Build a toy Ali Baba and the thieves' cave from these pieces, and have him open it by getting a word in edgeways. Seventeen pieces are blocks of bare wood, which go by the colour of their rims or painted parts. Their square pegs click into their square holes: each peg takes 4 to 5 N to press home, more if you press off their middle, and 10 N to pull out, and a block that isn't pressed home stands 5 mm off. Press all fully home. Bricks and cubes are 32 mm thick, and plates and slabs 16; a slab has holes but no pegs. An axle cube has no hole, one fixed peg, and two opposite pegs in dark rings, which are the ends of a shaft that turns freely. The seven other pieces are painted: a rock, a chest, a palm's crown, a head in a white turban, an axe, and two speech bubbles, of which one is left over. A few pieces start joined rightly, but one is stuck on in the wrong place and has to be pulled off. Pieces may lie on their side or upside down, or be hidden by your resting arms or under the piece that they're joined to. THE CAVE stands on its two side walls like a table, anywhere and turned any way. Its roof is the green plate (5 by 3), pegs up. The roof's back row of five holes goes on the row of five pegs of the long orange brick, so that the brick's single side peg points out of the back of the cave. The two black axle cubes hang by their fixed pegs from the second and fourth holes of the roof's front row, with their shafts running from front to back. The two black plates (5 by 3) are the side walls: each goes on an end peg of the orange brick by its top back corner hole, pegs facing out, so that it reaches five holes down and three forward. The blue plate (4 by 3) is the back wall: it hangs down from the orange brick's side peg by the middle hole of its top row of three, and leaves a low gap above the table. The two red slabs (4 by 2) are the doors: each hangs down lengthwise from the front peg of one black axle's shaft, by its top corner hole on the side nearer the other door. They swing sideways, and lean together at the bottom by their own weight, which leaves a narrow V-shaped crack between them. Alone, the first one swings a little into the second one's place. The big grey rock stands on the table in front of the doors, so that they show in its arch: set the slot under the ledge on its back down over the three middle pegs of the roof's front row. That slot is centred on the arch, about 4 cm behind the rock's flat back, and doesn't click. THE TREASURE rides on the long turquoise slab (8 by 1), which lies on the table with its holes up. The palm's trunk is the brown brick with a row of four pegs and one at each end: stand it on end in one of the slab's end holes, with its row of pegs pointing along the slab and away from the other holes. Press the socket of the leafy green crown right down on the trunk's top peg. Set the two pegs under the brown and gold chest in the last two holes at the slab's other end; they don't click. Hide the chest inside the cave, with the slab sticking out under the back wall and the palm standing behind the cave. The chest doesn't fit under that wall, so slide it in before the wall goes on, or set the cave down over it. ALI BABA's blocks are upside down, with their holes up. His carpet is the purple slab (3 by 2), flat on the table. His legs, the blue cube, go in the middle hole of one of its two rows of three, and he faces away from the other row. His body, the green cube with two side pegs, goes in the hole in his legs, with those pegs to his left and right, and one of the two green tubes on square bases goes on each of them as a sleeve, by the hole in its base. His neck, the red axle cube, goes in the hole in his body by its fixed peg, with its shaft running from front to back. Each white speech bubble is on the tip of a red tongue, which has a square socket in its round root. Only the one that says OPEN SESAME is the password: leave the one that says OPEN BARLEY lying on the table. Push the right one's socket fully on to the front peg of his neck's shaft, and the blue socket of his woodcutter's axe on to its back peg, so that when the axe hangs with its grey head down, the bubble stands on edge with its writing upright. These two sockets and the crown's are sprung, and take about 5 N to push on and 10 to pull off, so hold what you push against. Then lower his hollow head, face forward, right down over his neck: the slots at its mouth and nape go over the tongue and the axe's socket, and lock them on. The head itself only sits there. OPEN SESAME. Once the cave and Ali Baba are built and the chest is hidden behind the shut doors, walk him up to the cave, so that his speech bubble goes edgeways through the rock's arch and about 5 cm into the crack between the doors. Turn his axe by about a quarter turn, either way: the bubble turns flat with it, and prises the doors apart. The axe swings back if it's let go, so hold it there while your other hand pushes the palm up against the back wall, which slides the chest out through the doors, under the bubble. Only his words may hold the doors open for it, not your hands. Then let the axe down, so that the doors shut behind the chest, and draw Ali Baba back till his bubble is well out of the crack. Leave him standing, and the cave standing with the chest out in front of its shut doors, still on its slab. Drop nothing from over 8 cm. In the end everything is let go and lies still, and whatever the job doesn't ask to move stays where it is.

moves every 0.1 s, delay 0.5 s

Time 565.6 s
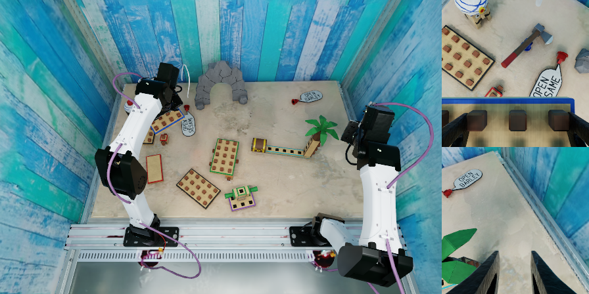C560 R609668361539562569588497453023 L439681398474584548582494556077

L490477491507498503490
L491477491507499503490
L491477490507499503490
L491477490507499503490
L491477491507498503490
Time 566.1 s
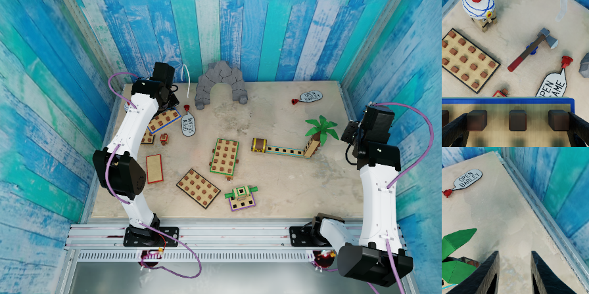C560 R609668361539562569588497453023 L436681398472584547581494558077

L491477491507498503490
L491477492507498503490
L491477492507498503490
L491477492507498503490
L491477492507498503490
L491477492507498503490
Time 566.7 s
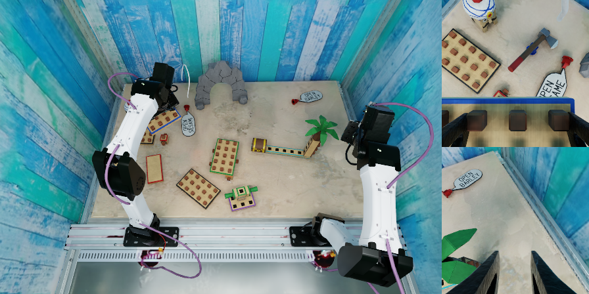C560 R609668361539562569588497453023 L436681397473584548582494558077

L492479492506499503490
L494485494504499502490
L497493497
L498500500
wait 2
R494494506500499502540
R487488512500498504540
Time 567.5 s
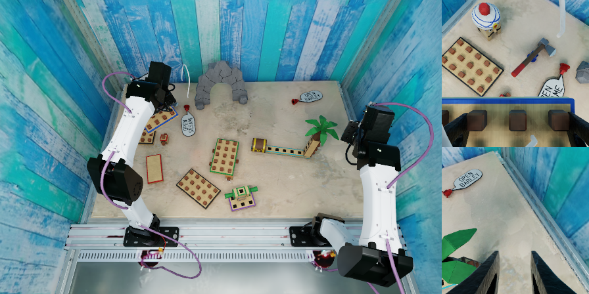C560 R609668361539562569588497453023 L434675395470580552581492558077

R476483518499497506540
R467485520497496507528
R471492514495497507518
R471498511494498507505
R469501509492499507500
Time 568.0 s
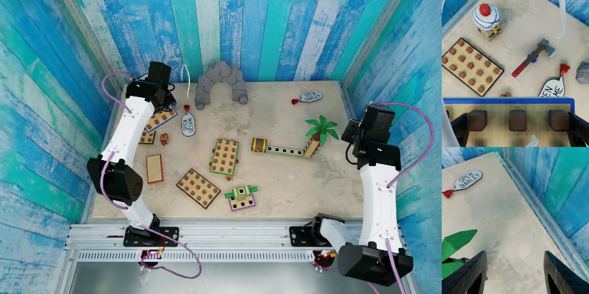C560 R608666363538561569589498454063 L434674395470580552581492558077

R462500511492497507500
R472502507493499505500
R472507503493500504500
R468510502492500504500
R460509506492498504500
